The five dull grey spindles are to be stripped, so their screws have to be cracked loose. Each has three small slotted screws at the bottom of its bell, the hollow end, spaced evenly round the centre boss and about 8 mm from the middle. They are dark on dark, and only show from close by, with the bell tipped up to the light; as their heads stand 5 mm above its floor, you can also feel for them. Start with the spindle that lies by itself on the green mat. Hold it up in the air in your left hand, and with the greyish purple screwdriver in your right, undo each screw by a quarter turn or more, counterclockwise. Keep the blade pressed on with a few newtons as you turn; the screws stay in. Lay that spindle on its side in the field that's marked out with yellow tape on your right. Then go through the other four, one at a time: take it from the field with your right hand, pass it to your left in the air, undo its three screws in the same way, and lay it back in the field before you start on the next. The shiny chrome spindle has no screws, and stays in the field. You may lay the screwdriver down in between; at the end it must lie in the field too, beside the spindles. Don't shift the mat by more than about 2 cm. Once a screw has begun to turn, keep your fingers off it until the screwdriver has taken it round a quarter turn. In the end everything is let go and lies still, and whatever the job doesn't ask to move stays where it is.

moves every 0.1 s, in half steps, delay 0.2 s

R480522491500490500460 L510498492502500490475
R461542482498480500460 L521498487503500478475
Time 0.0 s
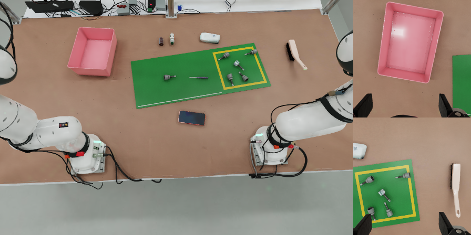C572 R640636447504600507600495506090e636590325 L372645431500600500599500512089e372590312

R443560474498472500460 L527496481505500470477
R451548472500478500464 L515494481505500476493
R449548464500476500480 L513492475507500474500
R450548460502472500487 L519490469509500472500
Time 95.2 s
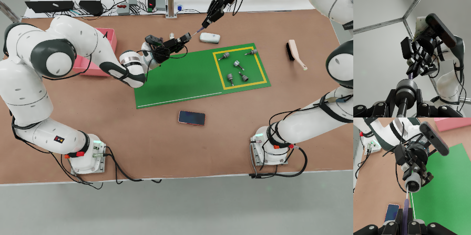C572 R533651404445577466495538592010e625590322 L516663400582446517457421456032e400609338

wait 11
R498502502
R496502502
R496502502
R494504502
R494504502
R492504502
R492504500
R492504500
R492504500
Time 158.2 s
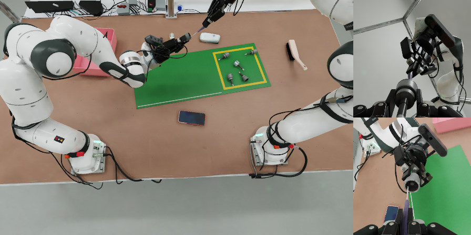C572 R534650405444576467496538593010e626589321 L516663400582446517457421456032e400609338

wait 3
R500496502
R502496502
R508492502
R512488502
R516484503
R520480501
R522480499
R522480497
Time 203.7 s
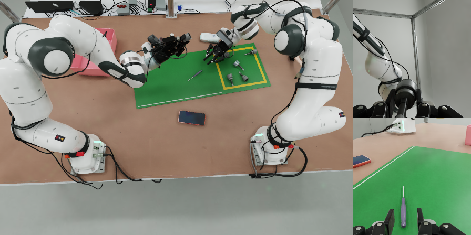C572 R551739421425541447441498581035e624631371 L515663400582445517447416489032e398609339

R510530494498490494500
R508528496498492496500
R504524498498494496500
R502518498
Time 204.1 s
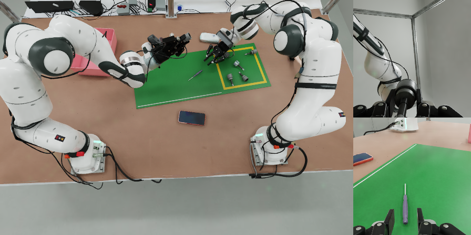C572 R552741421427542446440499580035e624632371 L516663400582445517447416489032e398609339

R500508500
hold
R500494500
R502492500
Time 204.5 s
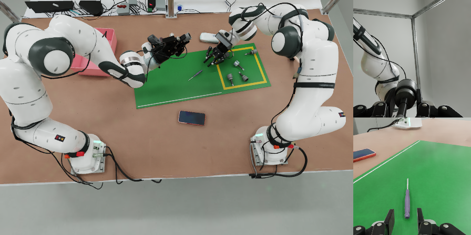C572 R552744420429542444438499578035e624635373 L516663400582445517447416489032e398609339

R502494498
R502496498
R502496496
R500496496
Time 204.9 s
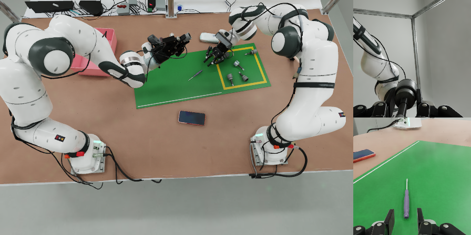C572 R552744421429542444438500578035e624635373 L516663400582445517447416489032e398609339

R500496496
R481504479500498500500
R461514464
R448522452500496500500
R444530450
R448532456502498498500
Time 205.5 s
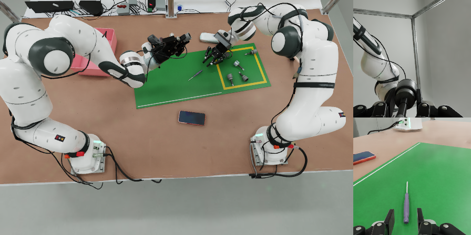C572 R550743419429541442437500578035e623635373 L516663400582445517447416489032e398609339

R459534466
R469534477
R479530487504502500500
R482532493
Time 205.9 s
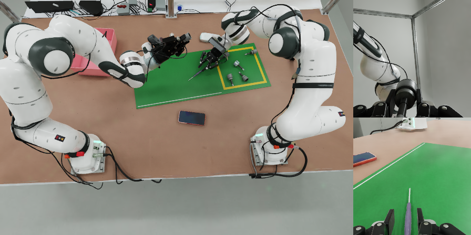C572 R543746412432541440434501575035e620635372 L516663400582445517447416489032e398609339

R484532497
R486534497
R486536497
R486538499
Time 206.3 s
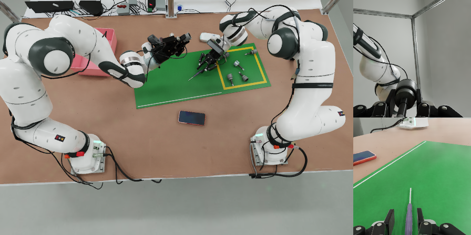C572 R541749410432542439434502575035e619636372 L516663400582445517447416489032e398609339

R486536499e500520508
R486532501504504502500e500518506
R488526503504502504500
R494520504
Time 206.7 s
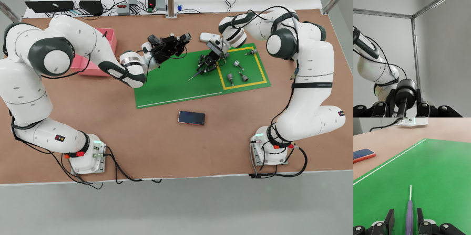C572 R541751410432542440435503576035e619637372 L516663400582445517447416489032e398609339

R498518506
R498516506
R498516506
R496516506
R496512504
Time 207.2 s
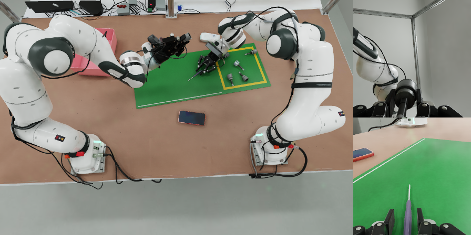C572 R540752409432542440435502576035e619638373 L516663400582445517447416489032e398609339

R496506504
R496504504
R496504504
R496504504
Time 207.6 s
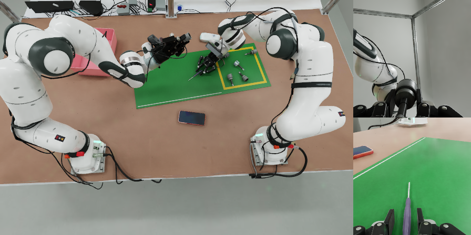C572 R540753409431542440435501576035e619638373 L516663400582445517447416489032e398609339

R498504504
R498504502
R498504502
R498504502500502498466
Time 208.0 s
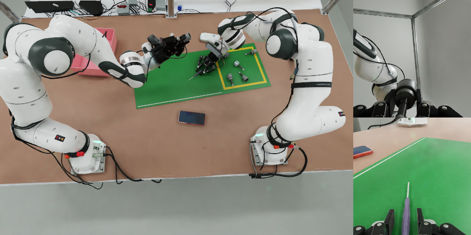C572 R540753410431542441435500576035e619639373 L516663400582445517447416489032e398609339

R498504502500502498466
R498504502500502498467
R498504502500502498484
R498504500500502498491
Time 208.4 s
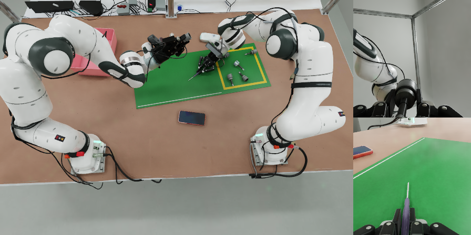C572 R540753410431541441435500576013e619639373 L516663400582445517447416489032e398609339

R498504500500502498491
R498504500500502498491
R498504500
R498504500
R498504500
R498504500
R498504500
R498504500
R498504500
R498504500
R498504500
R498504500
R498504500
R498504500
R502476504 L500500502514492503490
R506446506 L500500500528482507490
R510416508 L500500500540474510490
R510414504 L502498498534478507490
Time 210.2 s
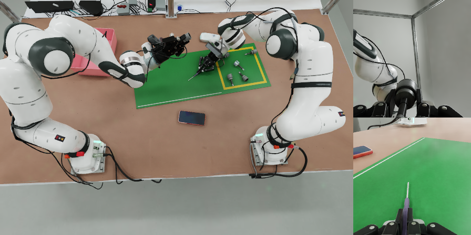C572 R540753410431542441435500576010e619638373 L515663400582446517447416486032e398609339

R514394499496504496491 L502498498536476507490
R520384491494506492491 L502500500540474508490
R525376483493506488491 L500500500546470508490
R525394477492506490491 L500500502536476506490
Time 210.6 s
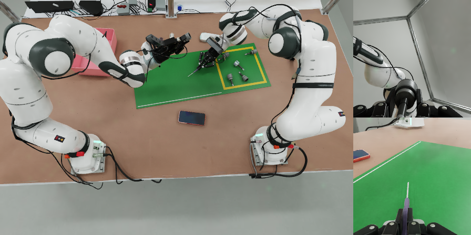C572 R539745414430543442436498577010e620634371 L516663400583446516453418466032e399609338

R527392471493508484491 L500498502538474506490
R527390469491512480491 L500498502542472506490
R529384467491516476491 L500496500546468506490
R527402467493512480491 L498496500536476504490
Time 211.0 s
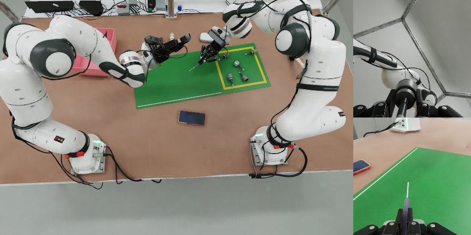C572 R540733415431546444438502579010e621625367 L516663400583447516462425446032e400608338

R527402465493514478491 L498496500522484501490
R527402465493514476491 L496496500512492499490
R527396467493516472491 L496496500508494498490
R525414467495512476491 L496496500506496498490
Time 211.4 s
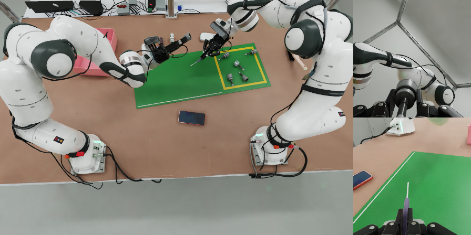C572 R542719415431550448444509582010e622615360 L516663400583447516471433432032e400608337

R527412467495512474491 L496496498506496498490
R531410465495512472491
R533404465495514470491
R531420465497512474491
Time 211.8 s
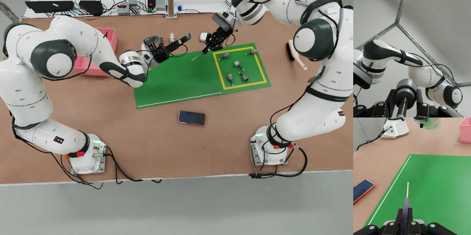C572 R543707415432555451451516586010e623607352 L516662400583446516472435430032e400608337

R532416463495512474491
R534412463495512472491 L498504500
R535404465493514470491 L498504500
R532420463495512476491 L498504500
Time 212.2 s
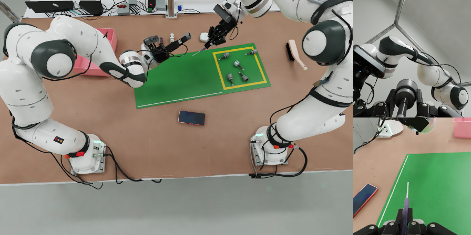C572 R544696415435561455459521589010e624601344 L516662400583446516472436429032e400608337

R534414463495512476491
R536412463493512474491
R538404464491514472491
R531420467493510476491
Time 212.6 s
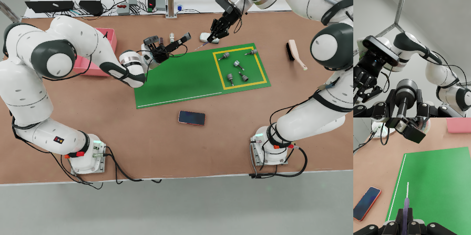C572 R546684415438567459468526591010e625596337 L515662400583446516472436429032e400608337

R529412471495512476491
R529410473493512474491
R531400475493514472491
R529418477495512476491
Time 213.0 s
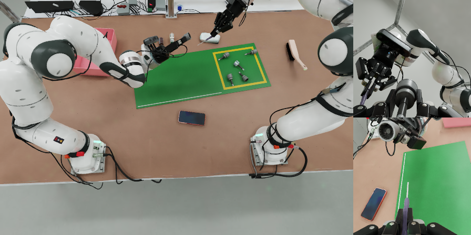C572 R548673414442572461476531592010e626593332 L515662400583446517472436429032e400608337

R521414477495512474491
R515412475493514472491
R511416474493514472491
R495428474495510478491
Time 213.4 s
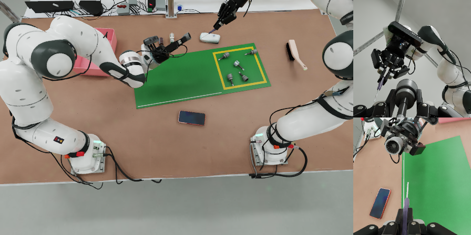C572 R549661413447576464485534593010e627592328 L515662400583446517472436429032e400608337

R483442471497506484491
R475462471497504488491
R475474471497502488491
R479482475496500490491
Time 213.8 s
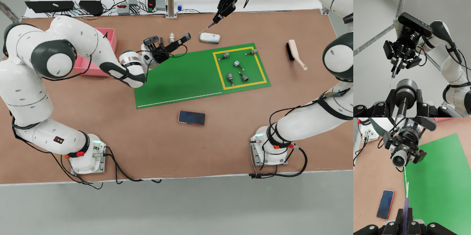C572 R545651412450579465492536593010e626591327 L515662400583446517472436429032e400608337

R491488482498500490491
R495490486498502490491
R497492488498502492491
R494492490498502492491
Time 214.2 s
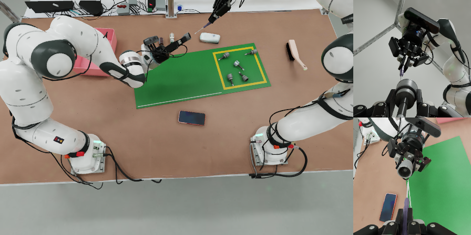C572 R540649409451579464492537593010e625591327 L515662400583446517472436429032e400608337

R492492490498502492491
R490490490498502492491
R488490490500502492491
R494490492500502492491
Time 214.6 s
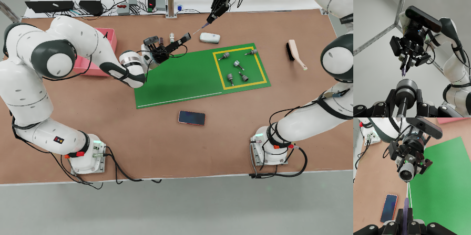C572 R538649409451579464492537592010e625592327 L515663400583446517472435429032e400608337

R500492494500502492491
R506494494500504492491
R508494494500504492491
R510494494498504492491
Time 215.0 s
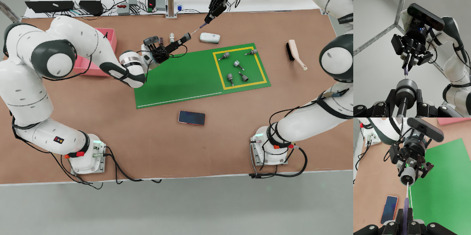C572 R536648408451579464492537592010e624592327 L515663400583446517472435429032e400608337

R510494492498502492491
R508494492500502492491
R508494490
R506494490
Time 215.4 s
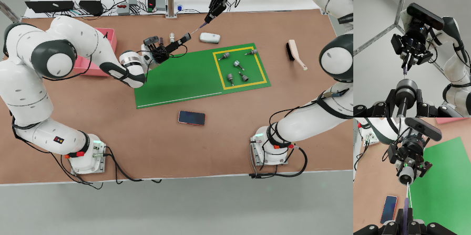C572 R536648409452580465494537593010e624592327 L515663400583446517472436429032e400608337

R506496492
R506496494
R506498496
R506498496
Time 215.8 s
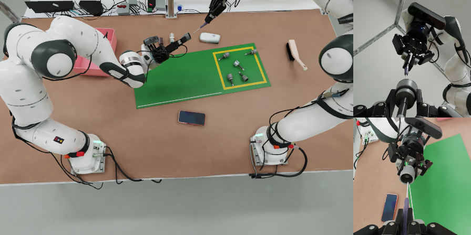C572 R536648408454581465495537593010e624592327 L515663400583446517472436429032e400608337

R504500498
R504502498
R502504498
R502504498
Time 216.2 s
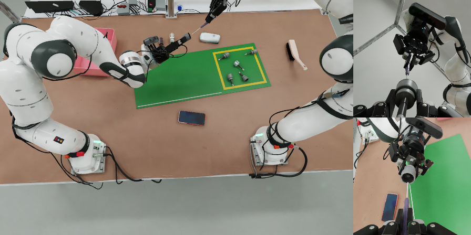C572 R537647408454581465495537593010e624592327 L515663400583446517472436429032e400608337

R500504498
R500504498
hold
hold
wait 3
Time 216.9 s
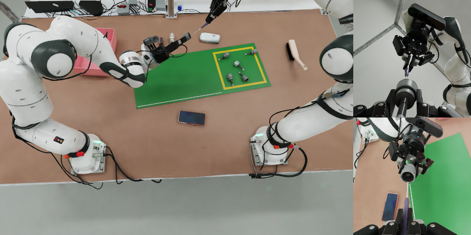C572 R537648407454581464495538593010e624592327 L515663400582446517472436429032e400608337

R492498500
R486498501
R484498501
R482500501
R482502503
R480504503
R480506505
R480506505
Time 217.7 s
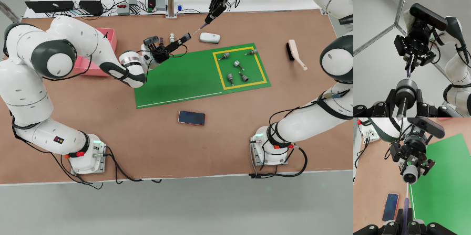C572 R536648407454581464494537593010e624592327 L515663400582446517472436429032e400608337

R482508505
R484508505
R484508507
R486506507
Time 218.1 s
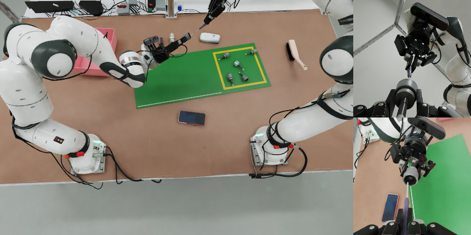C572 R535648406454581464494537593010e624592326 L515663400582446517472436429032e400608337

R486504507
R486504507
R486504507
R488504507
R490504506
R494504506
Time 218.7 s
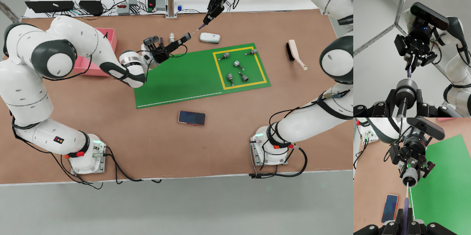C572 R534648406454582465495537593010e623592327 L515663400582446517472436429032e400608337

R496500506
R498498504
R498494504
R498492504
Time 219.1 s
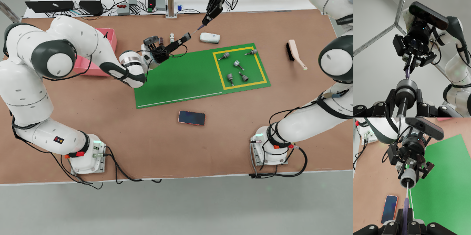C572 R533650407454581465495537593010e623592327 L515663400582446517472436429032e400608337

R498494502
hold
hold
hold
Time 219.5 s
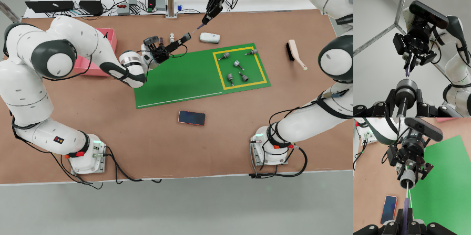C572 R533649407454582465495537593010e623592327 L515663400582446517472436429032e400608337

hold
hold
hold
hold
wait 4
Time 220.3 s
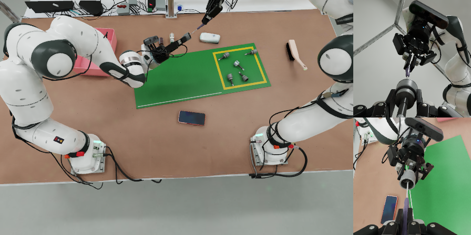C572 R533649407454581465495537593010e623592328 L515663400582446517472436429032e400608337

R500500500
R498502500
hold
R498504500
R496506500
R496506498
R494508498
R494508498
R494508498
R494508498
R494508500
R494506500
R496506500
R496506500
R496506500
R496506500
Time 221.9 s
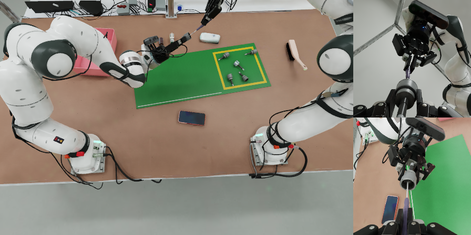C572 R532650407454581464494538592010e622592328 L515663400582446517472436429032e400608337

R496506500
R496506500
R498504498 L502500496
R498502498 L504498496
L504496496
L504496496
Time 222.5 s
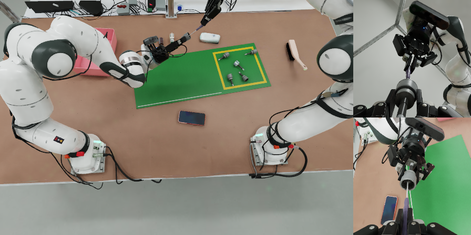C572 R532650407454581464495538593010e622592328 L515663400582446517472435429032e400609338

L504494496
R508494498 L504494496
R518488501 L504494496
R526482503 L504494496
R532478503 L502496496
R532480503
R530484501 L496502500
R526486497 L494506504
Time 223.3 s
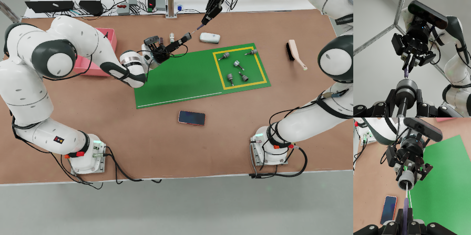C572 R533649408454582465496537593010e623592327 L516662400582445516471436429032e400609337

R522486495 L492506504
R518488495 L492506504
R516490495 L494506504
R508488492 L496506500
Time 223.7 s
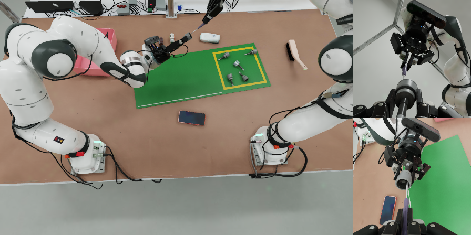C572 R534649408453582466496537593010e623592327 L516662400582445516471436429032e400609337

R502488492 L498504498
R500490490 L498502496
R500492490 L498502496
R502494490 L498502496
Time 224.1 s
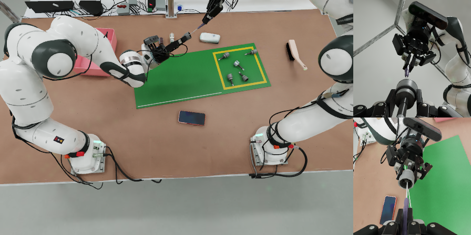C572 R533649408453582466496537593010e623592327 L516662401582446517472436429032e400609338

R504494488 L498500496
R508496488 L500500496
R509496486
R510496488
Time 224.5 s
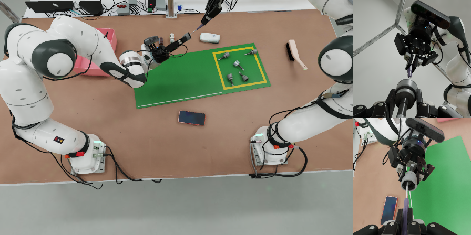C572 R532649406454581465495537593010e623592327 L516663400582446517472435429032e400609338

R510494490 L500498498
R510494490
R510494492
R510494492
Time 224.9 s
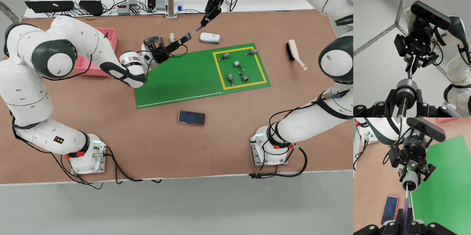C572 R532650406454581465495537593010e623592327 L516663400582446517472435429032e400609337

R510494494
R510492494
R510492494
R510490494
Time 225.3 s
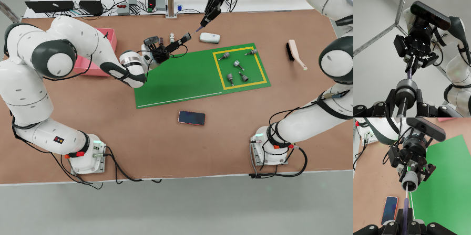C572 R532651405454581465495537593010e623592326 L516663400583446517472435429032e400609337

R510490494
R510492494
R510494496
R508496498
R508498500
R506500500
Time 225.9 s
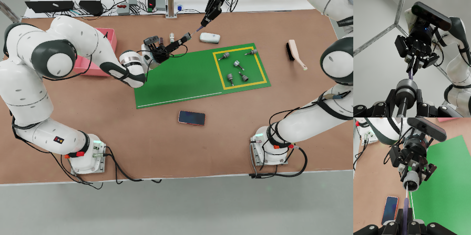C572 R532650405454582465495537593010e623591326 L516663400583446517472436429032e400608337

hold
hold
hold
hold
